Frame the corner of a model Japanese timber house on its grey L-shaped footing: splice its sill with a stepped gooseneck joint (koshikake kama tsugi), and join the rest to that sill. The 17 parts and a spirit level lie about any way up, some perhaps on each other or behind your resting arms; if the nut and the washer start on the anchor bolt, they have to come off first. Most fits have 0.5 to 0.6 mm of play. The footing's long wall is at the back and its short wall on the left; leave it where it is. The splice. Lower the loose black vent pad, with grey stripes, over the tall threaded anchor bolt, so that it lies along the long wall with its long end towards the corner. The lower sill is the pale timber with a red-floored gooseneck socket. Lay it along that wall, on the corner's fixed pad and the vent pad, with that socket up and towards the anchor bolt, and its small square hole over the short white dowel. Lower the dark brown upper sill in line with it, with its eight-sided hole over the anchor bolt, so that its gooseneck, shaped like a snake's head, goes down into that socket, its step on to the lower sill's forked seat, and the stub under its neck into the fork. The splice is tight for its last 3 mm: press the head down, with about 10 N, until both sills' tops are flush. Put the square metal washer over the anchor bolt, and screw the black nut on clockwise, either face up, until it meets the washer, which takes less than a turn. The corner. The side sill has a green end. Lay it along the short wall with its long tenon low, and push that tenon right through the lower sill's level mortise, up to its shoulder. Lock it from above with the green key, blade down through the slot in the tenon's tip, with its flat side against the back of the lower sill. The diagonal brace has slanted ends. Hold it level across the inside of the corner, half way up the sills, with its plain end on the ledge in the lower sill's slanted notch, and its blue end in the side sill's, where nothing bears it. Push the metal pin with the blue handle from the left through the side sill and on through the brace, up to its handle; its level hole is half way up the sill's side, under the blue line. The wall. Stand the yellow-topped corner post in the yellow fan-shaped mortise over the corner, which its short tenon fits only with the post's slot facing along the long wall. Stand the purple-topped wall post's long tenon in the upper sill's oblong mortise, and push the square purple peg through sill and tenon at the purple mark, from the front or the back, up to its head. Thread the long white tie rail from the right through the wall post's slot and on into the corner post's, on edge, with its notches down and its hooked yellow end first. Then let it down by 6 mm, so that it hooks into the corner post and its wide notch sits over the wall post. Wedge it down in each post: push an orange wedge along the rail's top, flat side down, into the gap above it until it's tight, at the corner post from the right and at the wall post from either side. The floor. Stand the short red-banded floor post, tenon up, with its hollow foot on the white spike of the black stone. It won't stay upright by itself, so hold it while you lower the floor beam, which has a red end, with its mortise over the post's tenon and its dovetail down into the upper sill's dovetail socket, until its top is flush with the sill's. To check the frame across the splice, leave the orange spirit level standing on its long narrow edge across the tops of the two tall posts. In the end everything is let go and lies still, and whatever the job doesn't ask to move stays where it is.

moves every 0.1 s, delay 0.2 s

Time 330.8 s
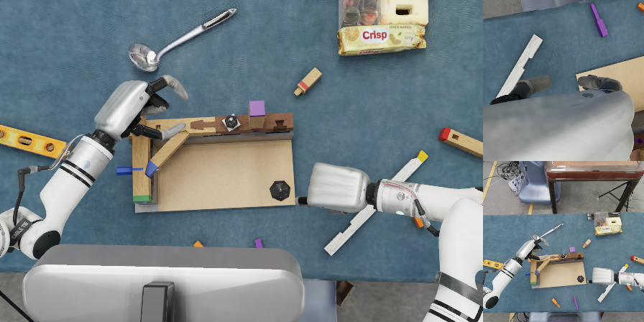C581 R540753270490596475402495520038e578656253 L475714308595530497509482598037e399650249

R481511489498492499500 L478506496503502508500
R482511490499492499500 L478506497503502508500
R476515486498489499500 L472507494504504510500
R470517482497486499500 L463508495505504512500
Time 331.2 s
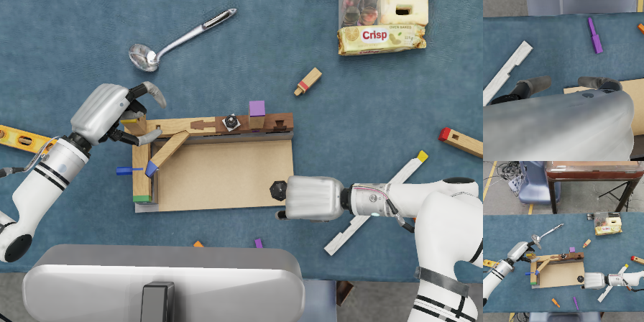C581 R531759264496596471400497505038e570659256 L464716305590543494517477596037e395645246

R481510490499492499500 L478505496503503508500
R482511490499492499500 L478505496503503508500
R476515486498489498500 L472506494505504510500
R470517482498486498500 L463508494506504512500
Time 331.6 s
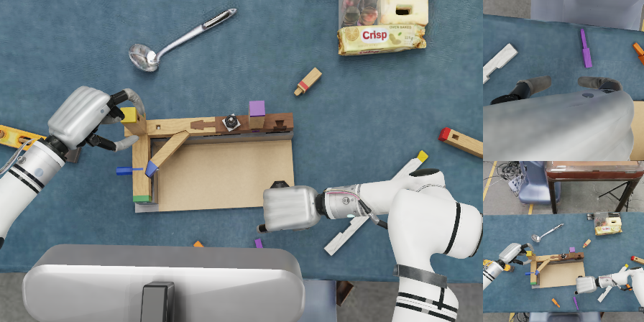C581 R522764259501595469400499492038e564663258 L454718303584553492524475594037e392642243

R479512488499490499500 L464508493505504513500
R487508492499494500500 L463508493505504513500
R492506495499496500500 L465507494506504512500
R493504496499497500500 L465507493506505512500
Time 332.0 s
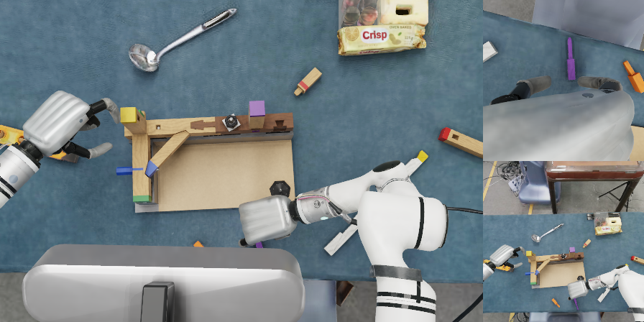C581 R514769254508594467402500478038e556667259 L442721300574567491534474590037e390640240

R494503496500498500500 L464507493505505512500
R494502496500498500500 L465507494505504512500
R495502497 L465507493505504512500
R496502498 L464507492506505513500
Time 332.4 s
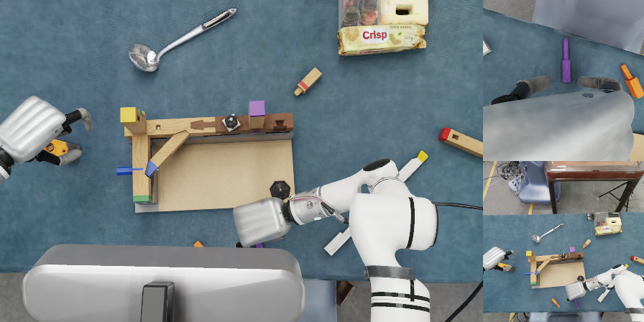C581 R512770253509594467403501475038e553668259 L428724297561579492545474585037e388639237

R498502499500499500500 L465507493505505512500
R498501499 L468507493505504511500
L471506494505503510500
L475505494503503508500
